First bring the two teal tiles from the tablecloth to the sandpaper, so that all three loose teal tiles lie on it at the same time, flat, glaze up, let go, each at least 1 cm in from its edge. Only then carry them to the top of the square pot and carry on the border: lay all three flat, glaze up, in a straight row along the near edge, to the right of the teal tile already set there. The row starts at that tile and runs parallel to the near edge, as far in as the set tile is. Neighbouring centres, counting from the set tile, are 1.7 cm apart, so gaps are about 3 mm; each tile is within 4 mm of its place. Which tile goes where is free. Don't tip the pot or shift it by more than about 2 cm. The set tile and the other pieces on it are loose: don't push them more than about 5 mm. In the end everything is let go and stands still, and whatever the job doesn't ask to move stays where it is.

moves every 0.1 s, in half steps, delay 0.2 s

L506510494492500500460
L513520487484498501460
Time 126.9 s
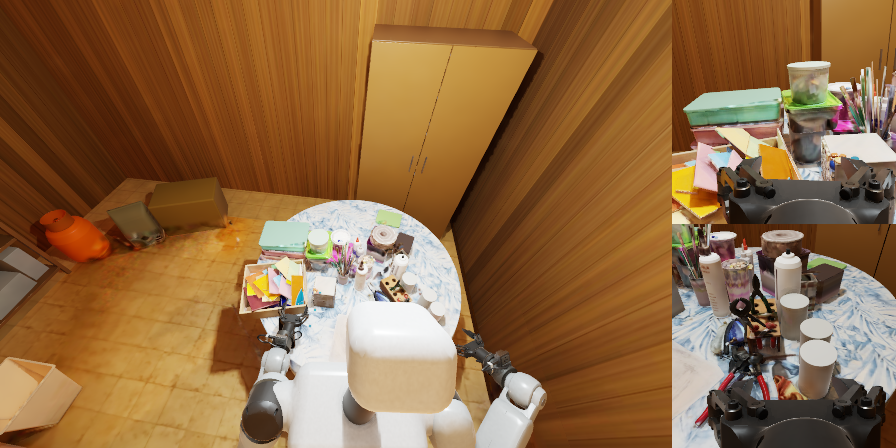C548 R630777346470558575592498538090e595758222 L462775380513525596599503486090e439756221

L523530481474498501460
L531538476468498502466e481510525
L531540476466498502478e478518537
L533544478464500504489
L529546482464498502500
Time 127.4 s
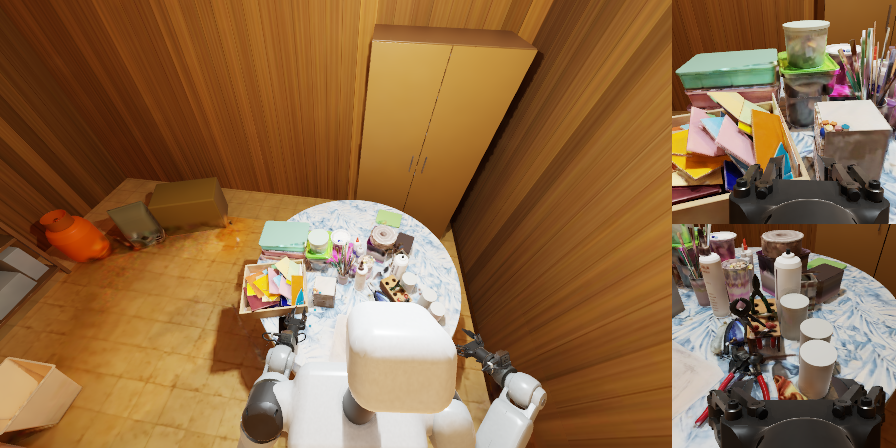C548 R630777346470558575592498538090e595758222 L466786374510549586599501487029e431756229

L523564473458502508500e296442680
L521574473455502511500e360450678
L511574479457500510500e415466663
L506566494462500508500
L504562500464498506500
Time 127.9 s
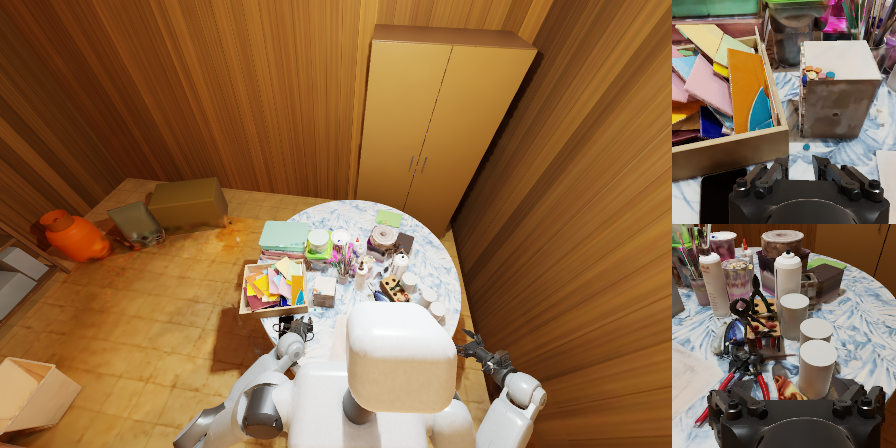C548 R630777346470558575592498538090e595758222 L473800369508576565599499490027e403750259

L498536504480498503500e480480581
L494530508482500503500e488482565
L496540500476500503500
L494538508480498505500
L496524504488498503500e495484546
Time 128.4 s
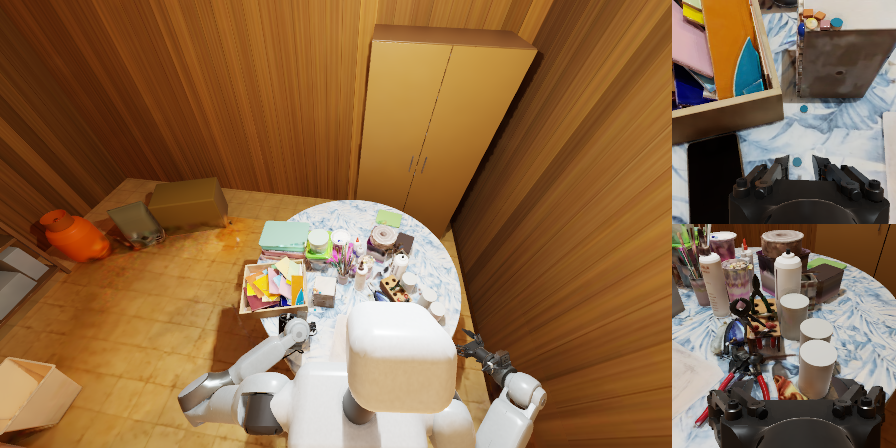C548 R630777346470558575592498538090e595758222 L473812368505589545600499491027e398746281

L498520504490498503500e492482540
L494520504488500503500
L496520502488500501500
L496518502492498500500
L498516502492498502500e492476538
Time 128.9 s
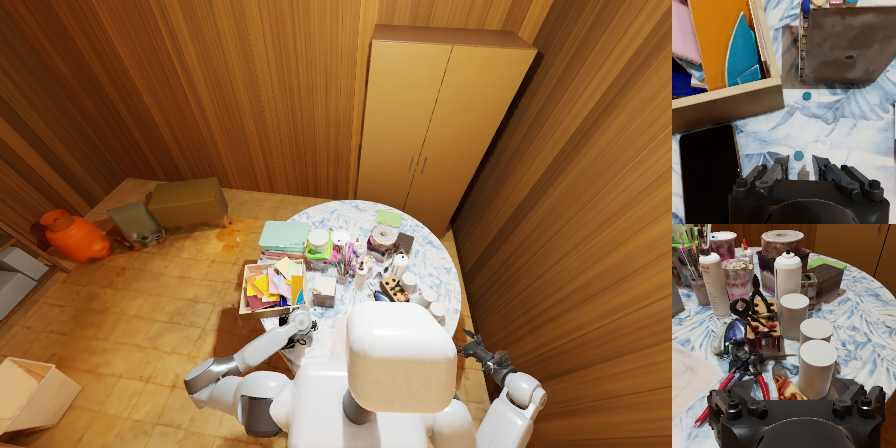C548 R630777346470558575592498538090e595758222 L473817368504594535600499492027e398744291

L500516500490500503500e489470547
L492514506492500502500
L494512502
L498506502e495486518
Le495484516
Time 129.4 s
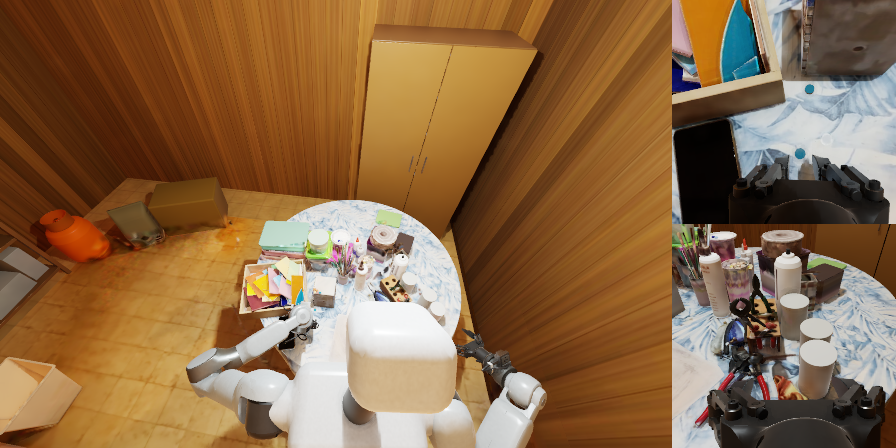C548 R630777346470558575592498538090e595758222 L473821368503596528600499493027e398741297

L496500502
hold
hold
L498506504
L496510506
L498508506e493478524
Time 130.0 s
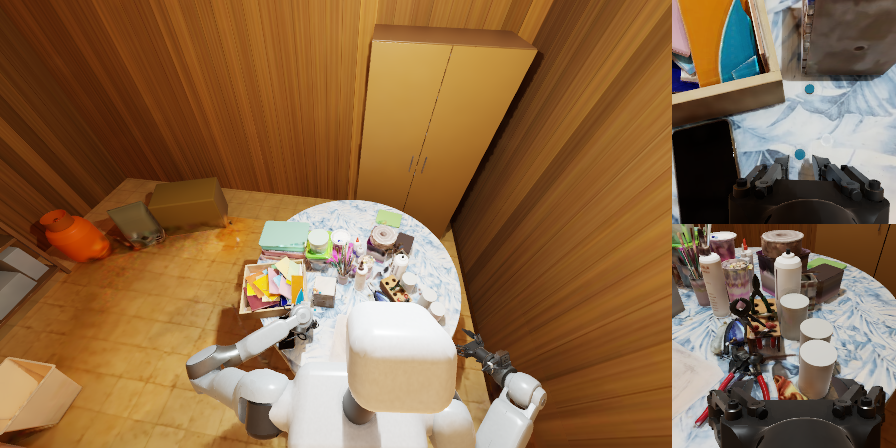C548 R630777346470558575592498538090e595758222 L473821368503596528600499493027e397739299

L500510502e492472529
L496512504
L498510500
L500508500e495480522
L502510500e495474526
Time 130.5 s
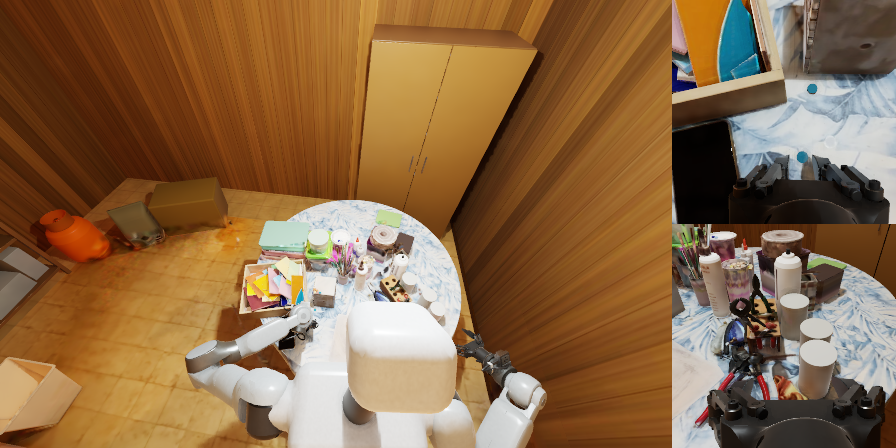C548 R630777346470558575592498538090e595758222 L472824369503596528600499493027e396736302

L496510502
L498508502
L500506502
L502504502e499482520
L502506500e497478524
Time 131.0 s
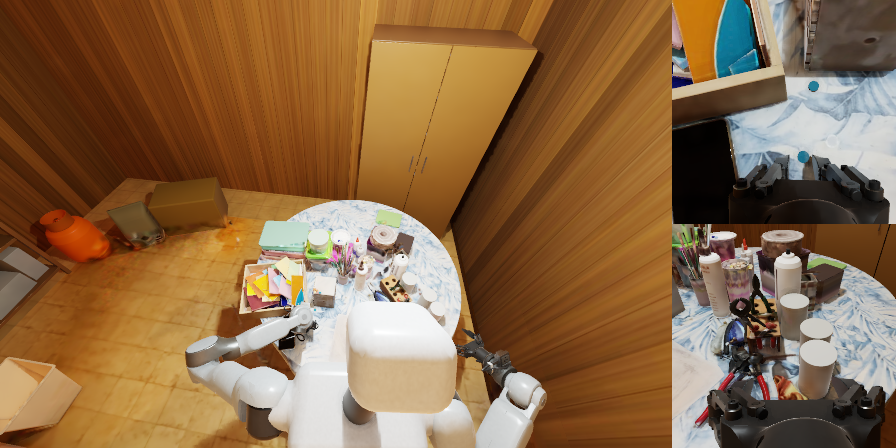C548 R630777346470558575592498538090e595758222 L473826369503596528600499493027e395733305

L496504502
L498506500
L498506500
L500506500e501486516
L500500500
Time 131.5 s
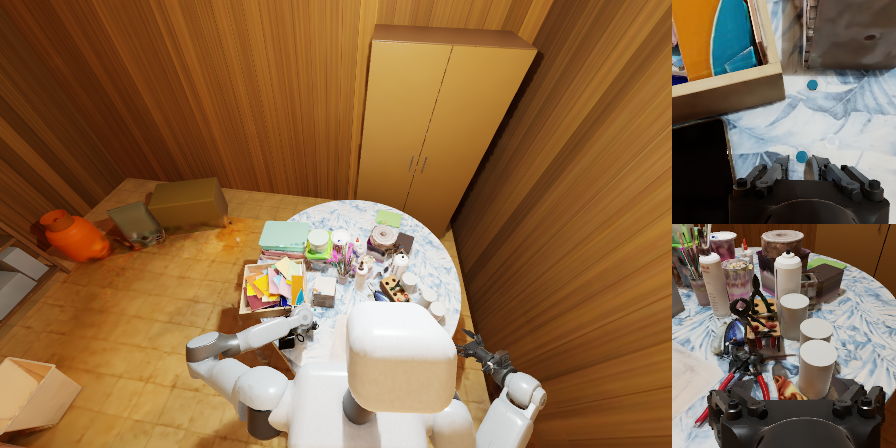C548 R630777346470558575592498538090e595758222 L473827369503596528600499493027e395731308

L500500500
hold
hold
hold
Le500508492
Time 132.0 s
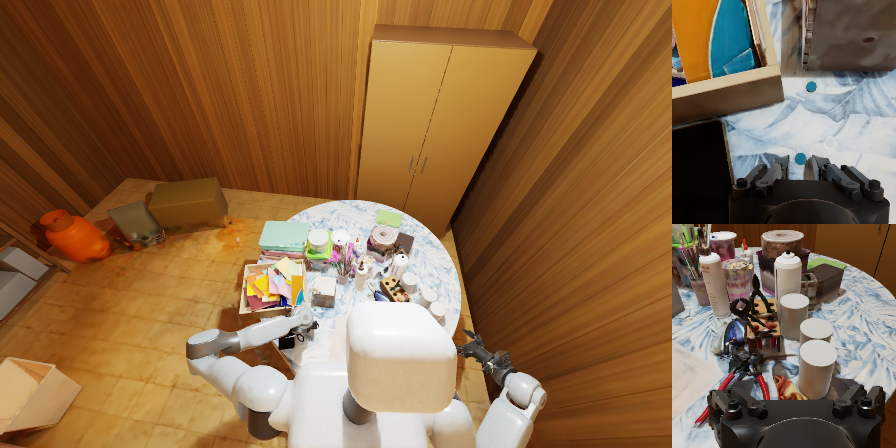C548 R630777346470558575592498538090e595758222 L473827370503596528600499493027e395729309

L498502498
Le498488508
L498502498500500500473e497486510
L498502496500500500473
L498502498500500500483
L498500500500500500489
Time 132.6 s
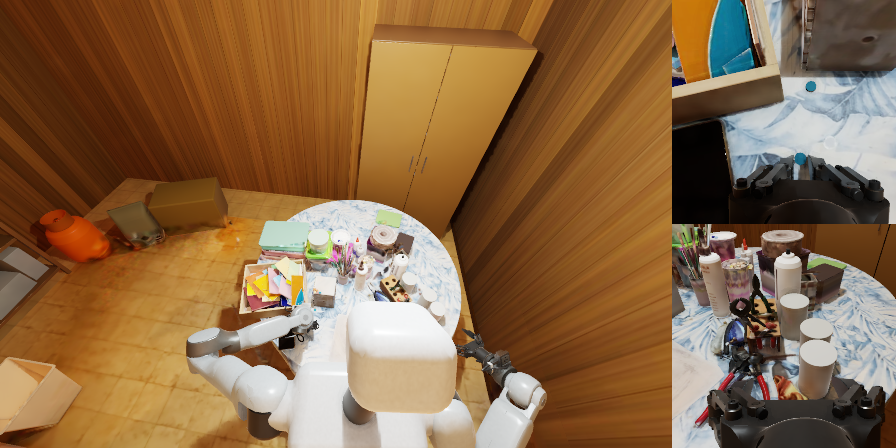C548 R630777346470558575592498538090e595758222 L473827369503596528600499493012e395728310

L500500500500500500489
L500500500500500500489
L500488500
L500476500
L528466506500498500490
L557462511
L553474509e522500537
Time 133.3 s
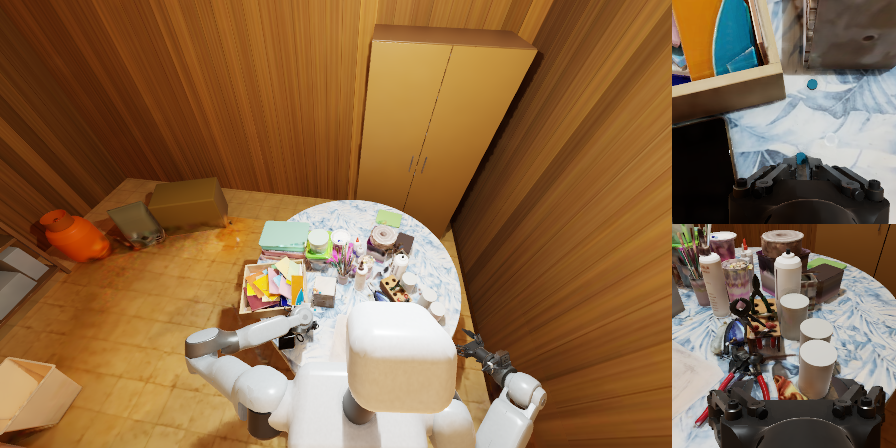C548 R630777346470558575592498538090e595758222 L473824369502596527600500494012e396728311

L549488509502496498490e528502539
L559498509502494500490
L577498508502496500490
L573498508500496500490
L573498510500496500490
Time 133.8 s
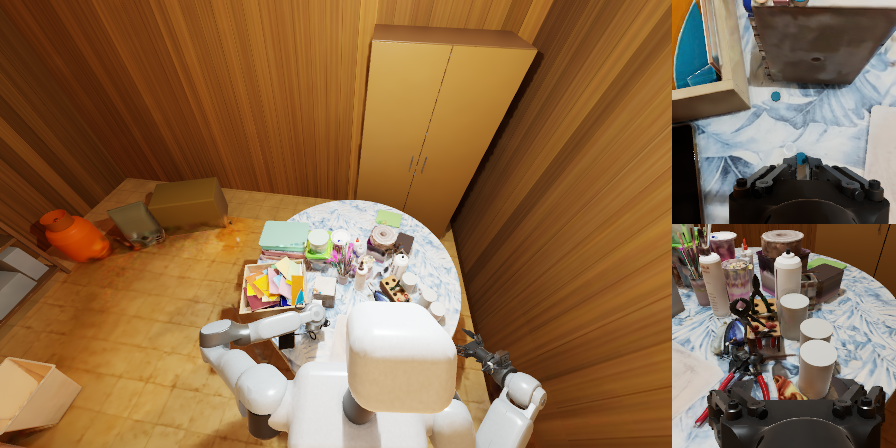C548 R630777346470558575592498538090e595758222 L487821370502596528600499497012e403731319

L571496512500494500490
L573498512e563510547
L573502514502494500490e565504548
L565504512
L546516507
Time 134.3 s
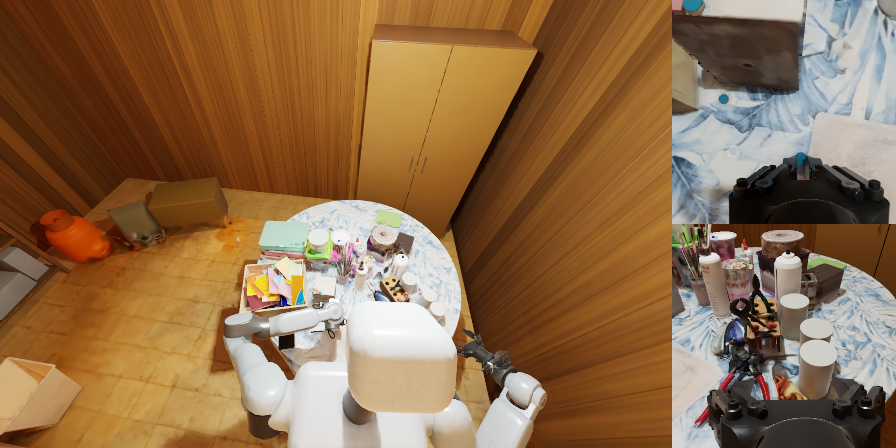C548 R630777346470558575592498538090e595758222 L505821372501596528600499501012e417737329

L532528506500498500490
L516524503e521490519
L506516500e509480522
L498502508
hold
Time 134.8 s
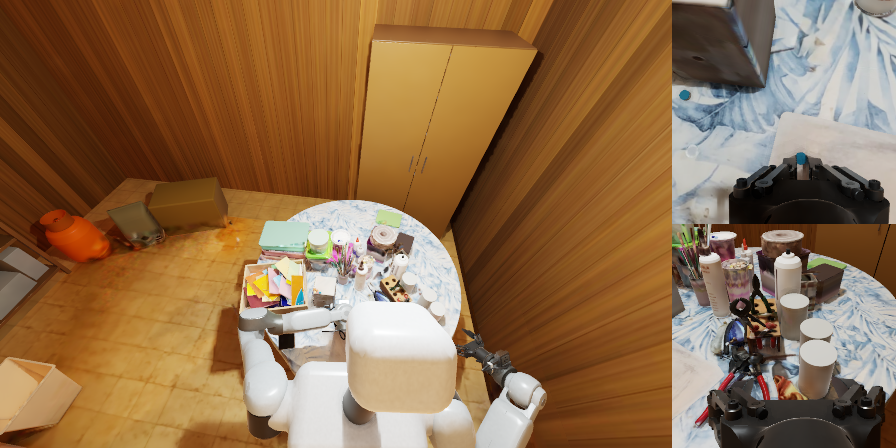C548 R630777346470558575592498538090e595758222 L515826373500596528600499503012e427738335

L504498502500500500514
L504498502500500500510e505488512
L502498502500500500508e503488510
hold
hold
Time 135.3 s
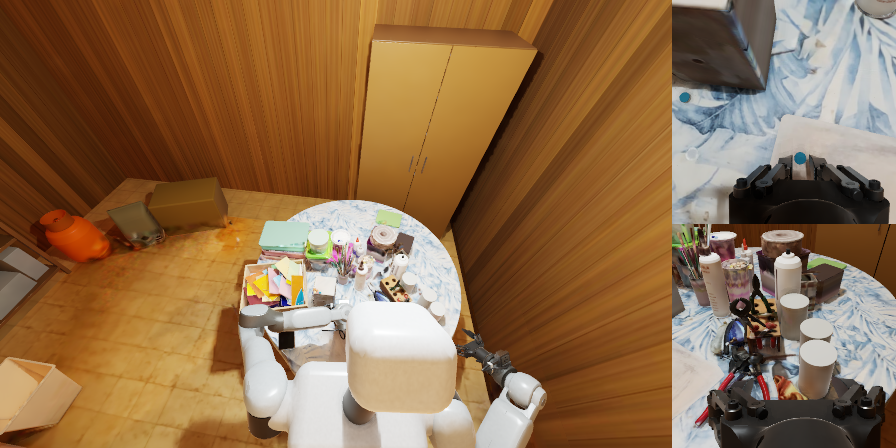C548 R630777346470558575592498538090e595758222 L515826373500596528600499503021e427736336

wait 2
L498488500504498500506
L496472500508498500506
L471470514514498501500
L445476525518496501500e456464496
L443486521514496501500e458462498
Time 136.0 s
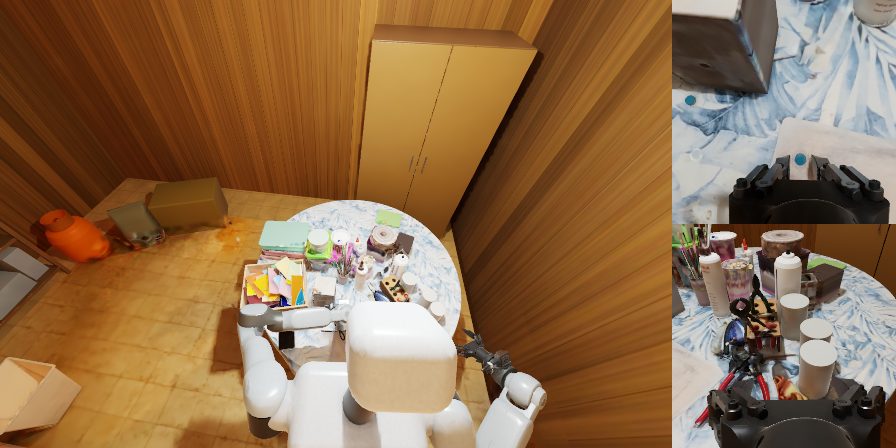C548 R630777346470558575592498538090e595758222 L513822375500594534600499504026e425734336

L445490523514496503500
L441496527516496501500
L430500530518496501500
L453500517510496501500
L457502512510496501500
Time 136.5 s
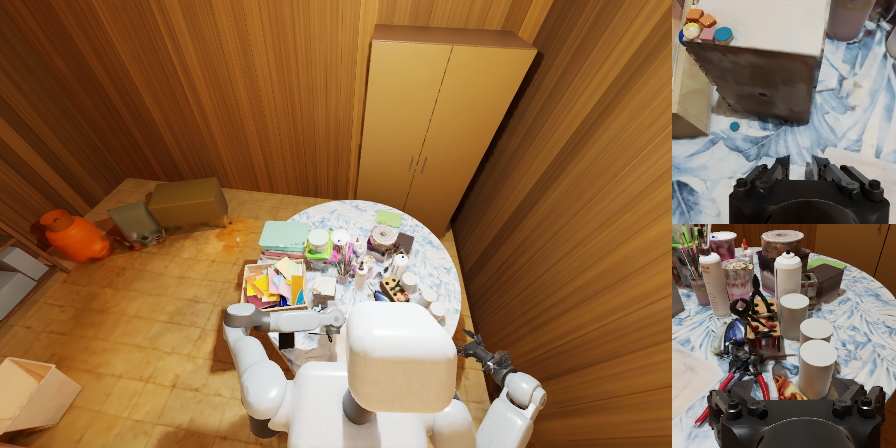C548 R630777346470558575592498538090e595758222 L497820383497588548600499508027e415728333

L449500521514496501500
L439506517514496501500
L455504515510498501500
L474504505504498500500
L480506507504498500500
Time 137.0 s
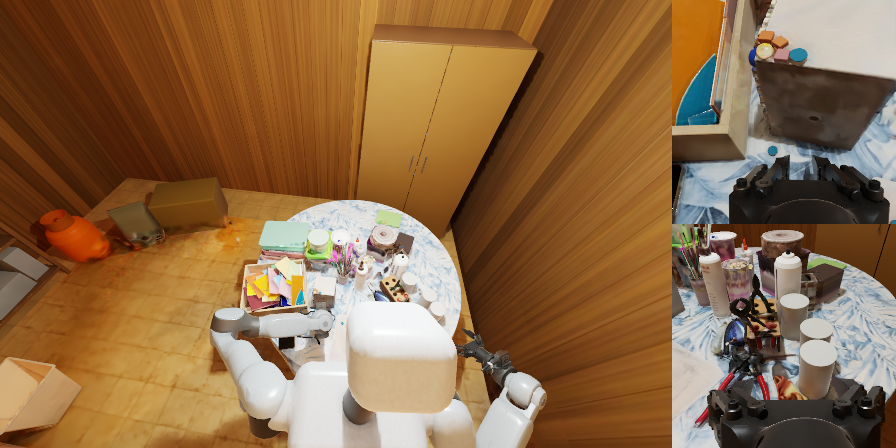C548 R630777346470558575592498538090e595758222 L487820387494583556599499511027e408726328

L478510507506498500500
L474514505
L480514503502498502500
L484510507
L486510503504498500500
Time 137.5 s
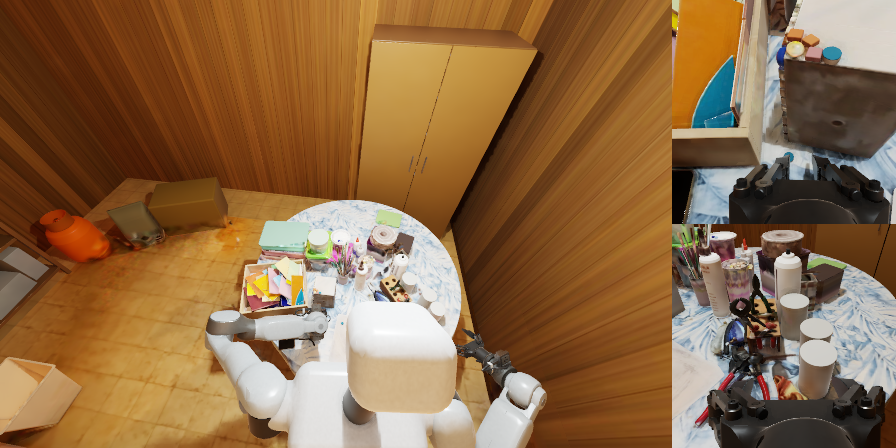C548 R630777346470558575592498538090e595758222 L481822390494580560599499512027e405726326

L486508505
L482512501502500502500
L486506503
L492504498
L496502500
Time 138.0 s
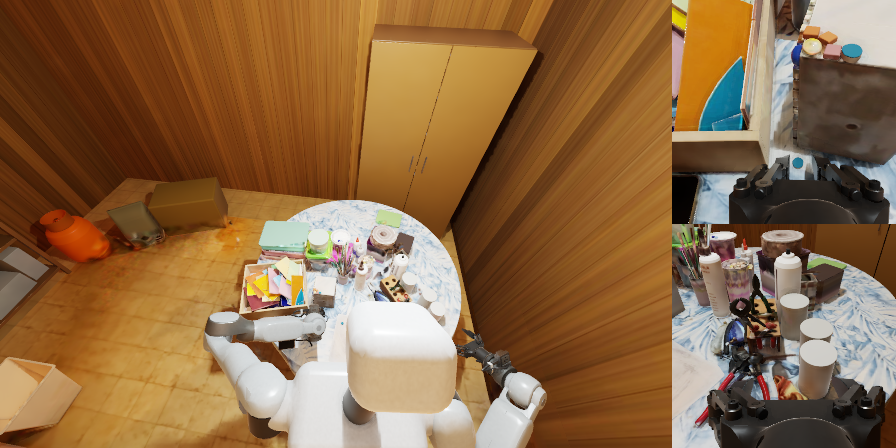C548 R630777346470558575592498538090e595758222 L479824391493578562599499513027e404726325

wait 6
L500506498
L500512498
L500516498
L504514500
L504508500
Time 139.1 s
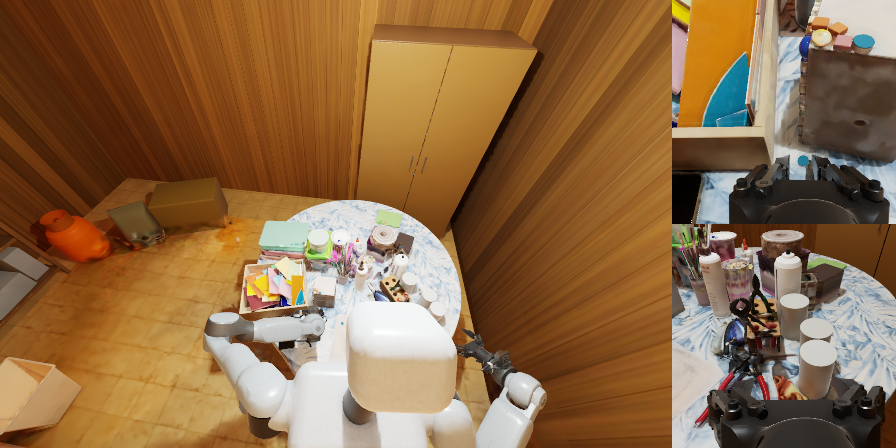C548 R630777346470558575592498538090e595758222 L478826391493578562599499513027e404726324

L504504500
L502502500500500500474
L502502500500500500474
L502502500500500500483
L504502500500500498490
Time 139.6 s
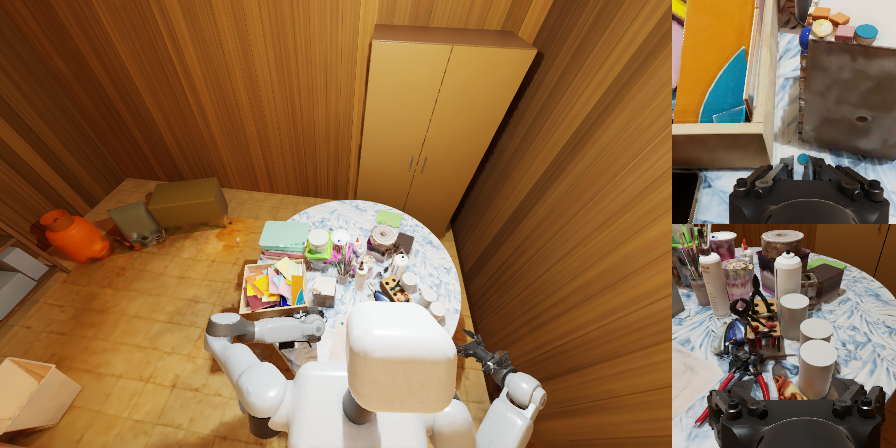C548 R630777346470558575592498538090e595758222 L478827391493578562599499513015e404727324

L504502498500500500490
L502502498500500500490
L500488498
L500474498
L523466485500510500490
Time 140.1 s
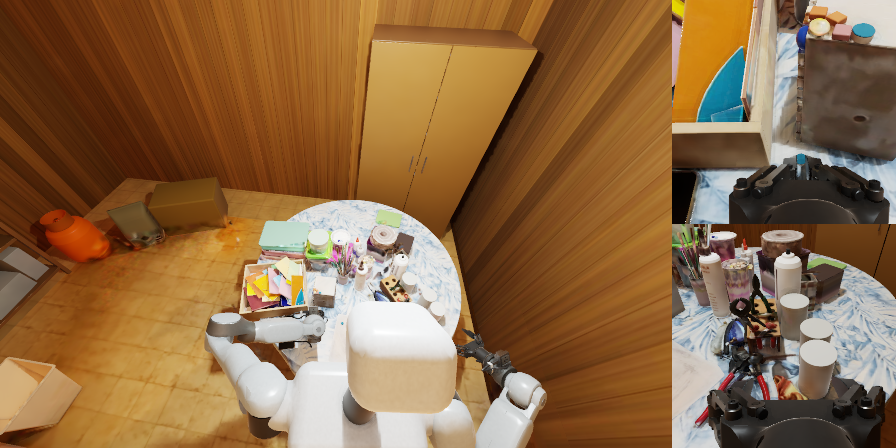C548 R630777346470558575592498538090e595758222 L478827390493578562599499513011e404727325

L548464471502520500490
L542476470500518500490
L544488468500520498490e498506494
L552492465502524500490e500510492
L554498457500524500490
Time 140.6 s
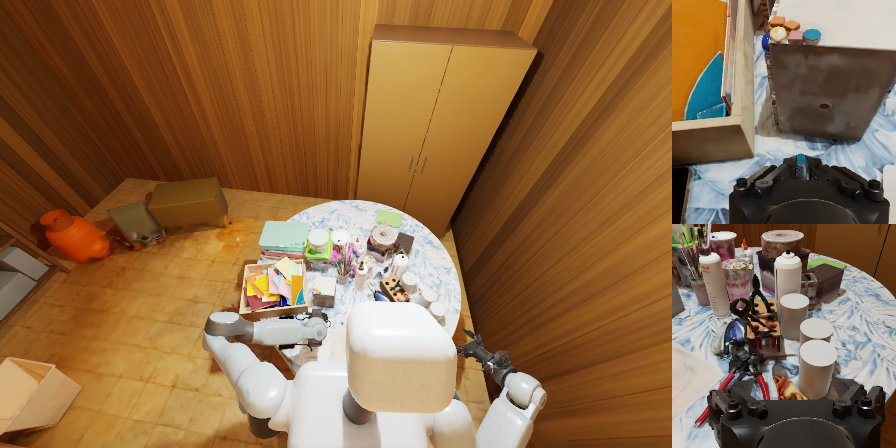C548 R630777346470558575592498538090e595758222 L486821385501578562600499500011e404726325

L558500457500526498490
L560498455500528498490
L558498455498526500490
L560498457500528500490
L560498461502528500490e510514501
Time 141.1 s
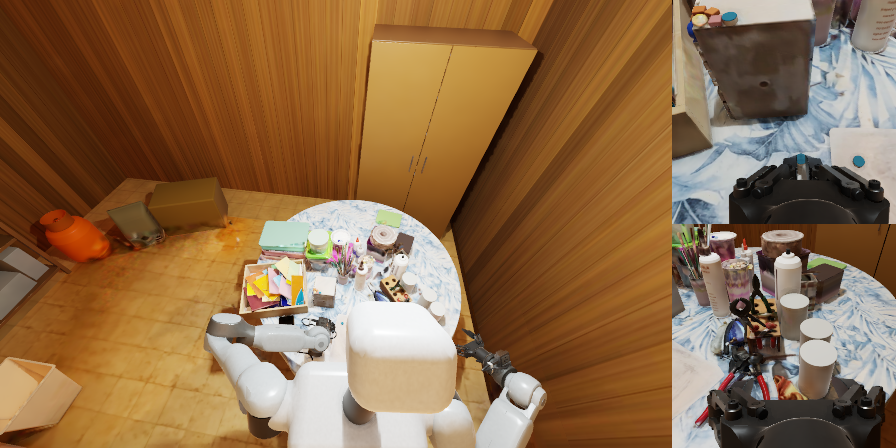C548 R630777346470558575592498538090e595758222 L500822373515579560597499477011e405728325

L554500461500526500490e510516499
L544514468500518498490
L535526478500510498490
L517528485
L506514498
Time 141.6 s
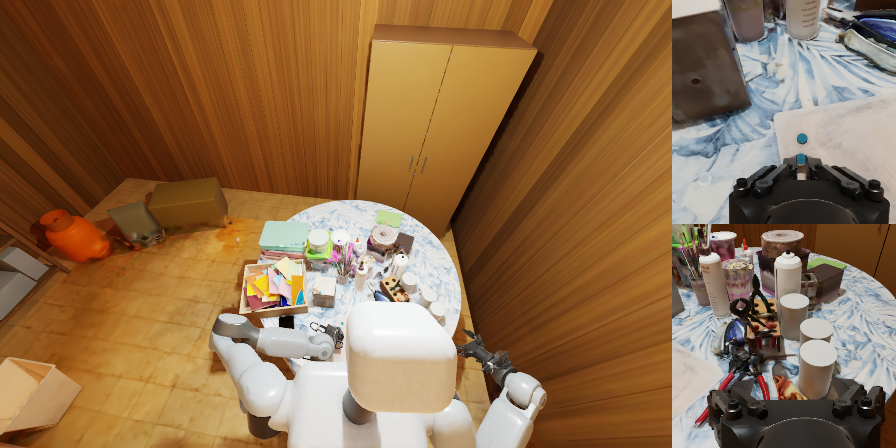C548 R630777346470558575592498538090e595758222 L512824364526579556591499459011e408731326

L500504504
hold
L502498502502500500514
L502498502502500500511
L500500500500500500509
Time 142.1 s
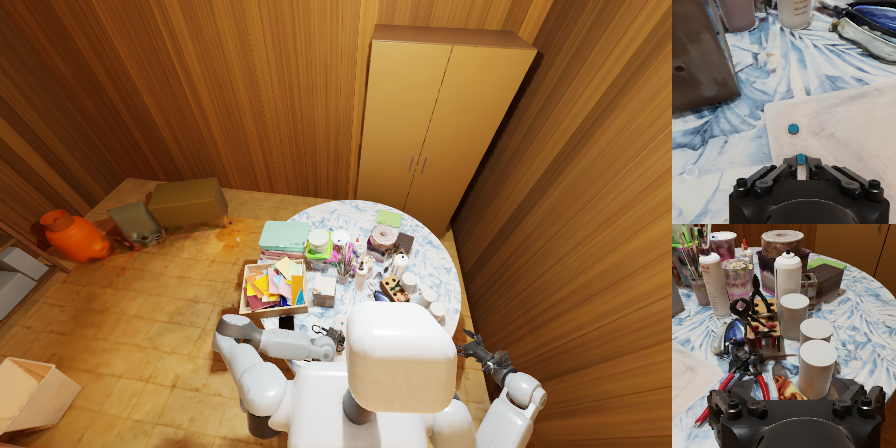C548 R630777346470558575592498538090e595758222 L513826364526578556591499459012e410733326

hold
hold
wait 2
L500494500496514506506
L500488500493528510506
L498482504493534512500
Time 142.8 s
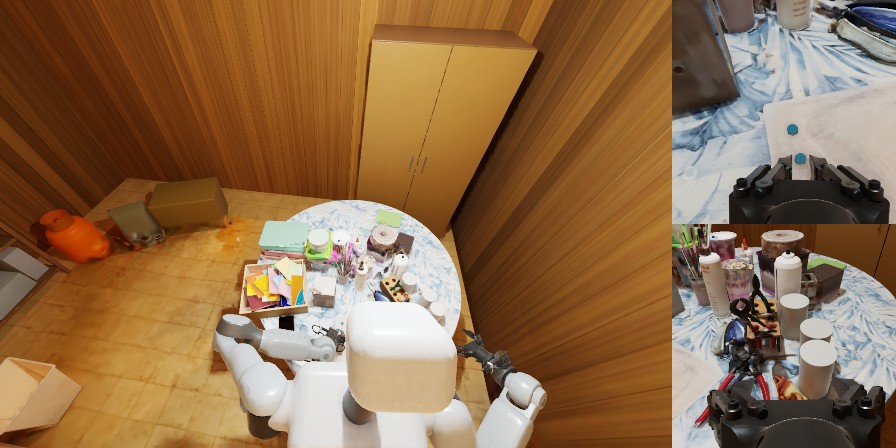C548 R630777346470558575592498538090e595758222 L513826364527580554590500455022e410731327

L499480510493534512500
L501484514491536513500
L499488518493536514500
L497492524493534514500
L503494522493534514500
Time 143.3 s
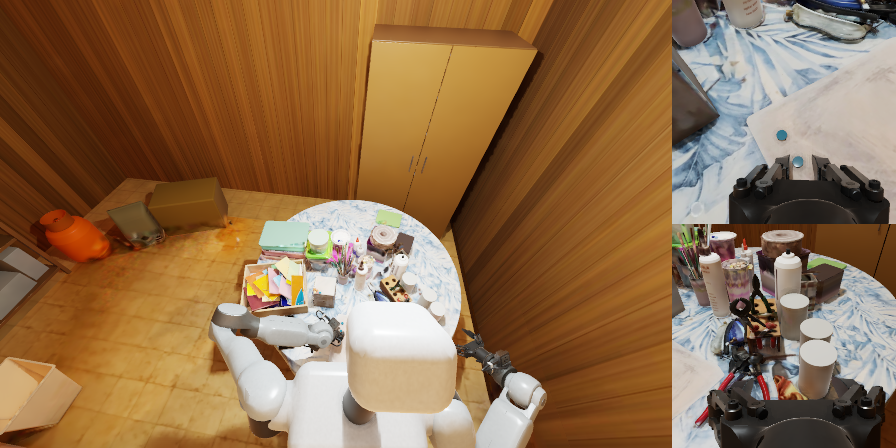C548 R630777346470558575592498538090e595758222 L513823364532587537570504429027e410719334

L499496526493534514500e537432554
L501498524493536514500e547424559
L496498528495536516500
L495500526493534516500
L499500524493532514500e565432546
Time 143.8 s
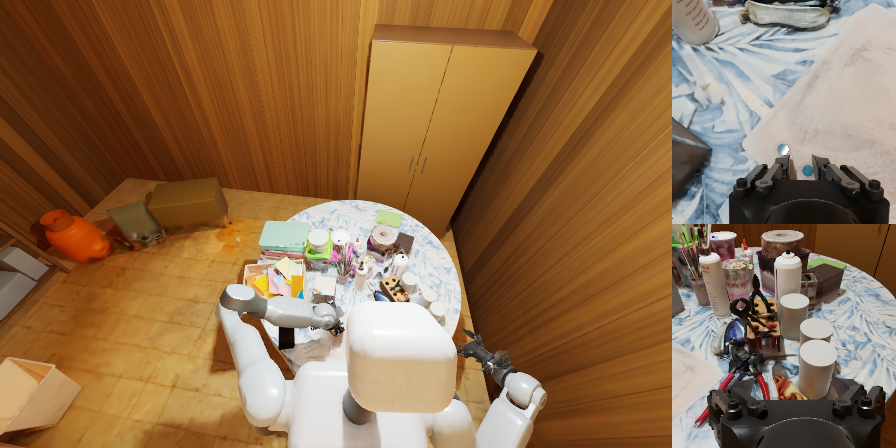C548 R630777346470558575592498538090e595758222 L514822368531593519543504410027e418705345

L499500526495532512500e573428546
L495500522499522510500
L493506520499518510500
L497510512495522510500e565456524
L499506516496520508500e571450524
